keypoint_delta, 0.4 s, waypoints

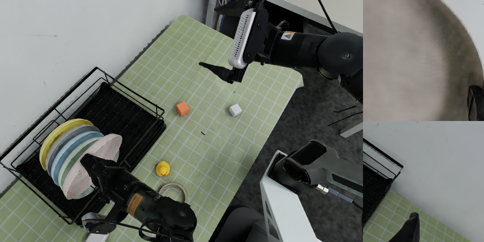R 69 357 343, -79 37 49, 25 -53 81, 99. L -180 470 119, -81 17 57, -14 -99 9, 3. Camera 773, 2 91 41, 100 -2 0

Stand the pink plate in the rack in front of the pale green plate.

R500500500499503496501498504 L506534493499501497496492497
